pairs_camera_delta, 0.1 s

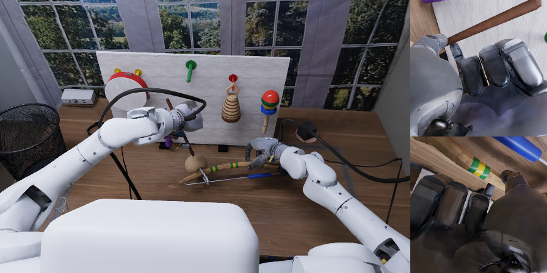R 153 99 1122, -27 66 70, -5 72 -70, 15, tips -41 -156 224, -40 -180 224, -17 -149 123, 4 -150 118, 19 -160 112. L -75 -21 1025, -41 7 91, 71 -60 36, 6, tips -62 152 219, -63 167 220, -34 144 125, -13 145 122, 3 152 114. Camera 954, 0 -71 -71

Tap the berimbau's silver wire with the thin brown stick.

R: position x=+0 y=+0 z=+0 rotation rx=+0.0 ry=-0.1 rz=+0.0 grip=-15 thumb thumb_x=+0 thumb_y=+0 thumb_z=+0 index index_x=+0 index_y=+0 index_z=+0 | L: position x=-40 y=-25 z=+11 rotation rx=+6.7 ry=-9.9 rz=+7.0 grip=-6 thumb thumb_x=+0 thumb_y=+0 thumb_z=+0 little little_x=+0 little_y=+0 little_z=+0
